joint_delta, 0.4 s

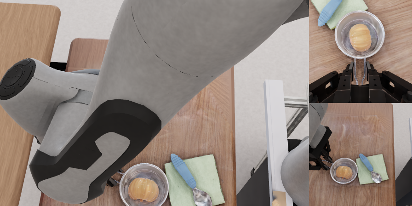R joints 17 18 -15 -136 16 133 142, 418 28 34, -32 10 -94, 31 95 0, 21. Camera 317 245 792, 3 -45 -89, -100 -7 0

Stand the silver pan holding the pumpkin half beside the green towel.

R502501500501501500499529
